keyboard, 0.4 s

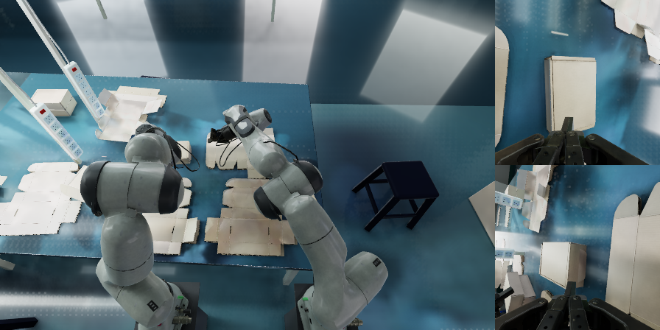R -177 1038 858, -77 63 11, 64 76 14, 0. L -372 1003 783, -8 86 51, -8 -51 85, 0. Camera 1170, 1 83 56, 100 -1 0

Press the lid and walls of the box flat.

L> a9 r5 s7
